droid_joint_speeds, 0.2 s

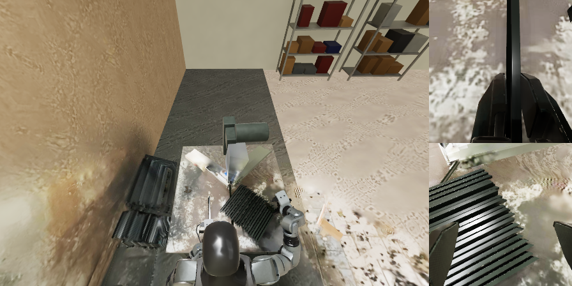R joints -29 -46 -30 -22 -11 76 79, 306 -276 177, 73 30 -61, 38 -93 -1, 82. L joints -8 23 -37 -36 -53 40 69, 229 69 18, 74 3 -67, 3 -100 0, 12. Camera -53 14 1055, 66 1 -75, -1 -100 -3

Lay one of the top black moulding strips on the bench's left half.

[0.00, 0.00, 0.00, 0.00, 0.00, 0.00, 0.00, 0.00, -0.02, 0.00, 0.02, -0.03, -0.04, 0.03, 0.03, 1.00]
